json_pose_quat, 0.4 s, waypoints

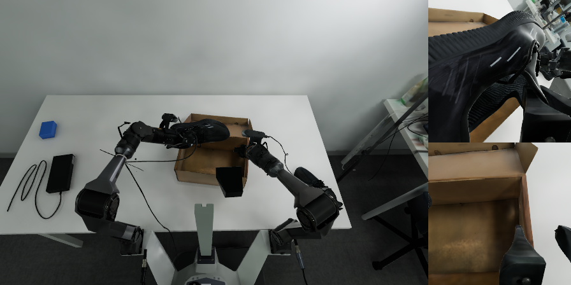R 323 -185 175, 53 -5 -85, -17 -98 -5, 44. L 319 67 271, 25 -77 -59, -55 -61 57, 9. Camera -191 -11 1037, 55 -2 -84, 0 -100 2
{"right": {"position": [0.323, -0.185, 0.175], "rotation": [0.001, -0.957, 0.092, -0.276], "gripper": 0.044}, "left": {"position": [0.319, 0.067, 0.271], "rotation": [0.386, 0.866, -0.210, 0.237], "gripper": 0.009}}

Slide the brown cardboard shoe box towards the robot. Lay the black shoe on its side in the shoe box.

{"right": {"position": [0.378, -0.192, 0.189], "rotation": [0.104, -0.954, 0.157, -0.234], "gripper": 0.049}, "left": {"position": [0.316, 0.044, 0.254], "rotation": [0.387, 0.866, -0.209, 0.239], "gripper": 0.000}}
